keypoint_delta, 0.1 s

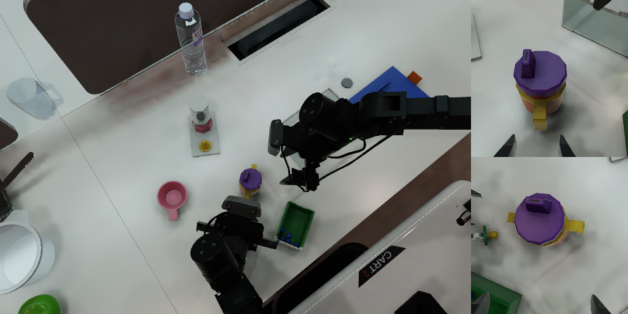R 113 664 236, -52 84 -14, 10 22 97, 71. L 20 699 150, 21 51 83, 97 0 -24, 29. Camera 772, 0 93 37, 100 0 0

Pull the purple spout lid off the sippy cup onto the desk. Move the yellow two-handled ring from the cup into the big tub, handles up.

R470507500509502496455471488 L500498501504498501496497503
